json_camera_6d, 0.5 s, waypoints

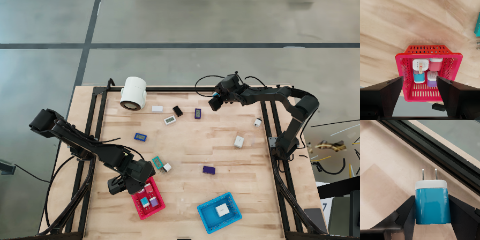R 198 -126 1157, -43 -10 90, 75 -60 29, 28. L -182 275 906, 15 67 72, 90 -40 19, 53. Camera 1027, 0 -43 -91
{"right": {"position": [0.198, -0.126, 1.157], "rotation": [-0.510, -0.794, -0.330, 0.745, -0.600, 0.291], "gripper": 0.028}, "left": {"position": [-0.182, 0.275, 0.906], "rotation": [-0.421, -0.620, 0.662, 0.895, -0.402, 0.193], "gripper": 0.053}}

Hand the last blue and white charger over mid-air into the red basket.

{"right": {"position": [0.051, -0.037, 1.058], "rotation": [-0.383, -0.846, -0.371, 0.632, -0.533, 0.563], "gripper": 0.000}, "left": {"position": [-0.182, 0.275, 0.906], "rotation": [-0.420, -0.620, 0.663, 0.896, -0.401, 0.192], "gripper": 0.054}}
